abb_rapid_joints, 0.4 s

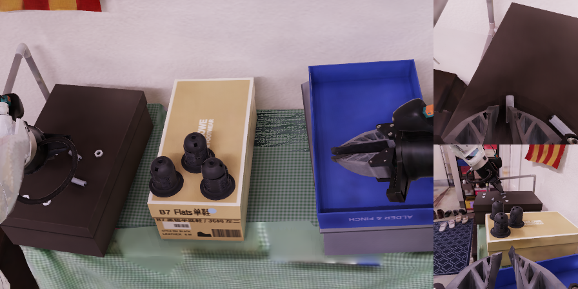R joints 7 -51 -15 -69 82 3 51, 552 -2 213, 17 93 -34, 98 -18 -1, 15. L joints -31 -55 82 -52 -151 32 -4, 632 487 117, 57 13 -81, 23 -97 0, 16. Camera -2 3 957, 61 18 -78, 11 -98 -14
T_ROB_R: MoveAbsJ [6.5,-50.9,-15.0,-69.0,82.4,3.2,50.6], vmax, fine, tool0;
T_ROB_R: g_MoveTo 14.6;
T_ROB_L: MoveAbsJ [-30.8,-55.3,82.2,-51.6,-150.9,31.6,-3.5], vmax, fine, tool0;
T_ROB_L: g_MoveTo 15.7;

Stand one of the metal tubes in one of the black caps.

T_ROB_R: g_MoveTo 15.1;
T_ROB_L: MoveAbsJ [-30.5,-55.6,82.1,-51.0,-151.0,32.7,-3.8], vmax, fine, tool0;
T_ROB_L: g_MoveTo 0.0;
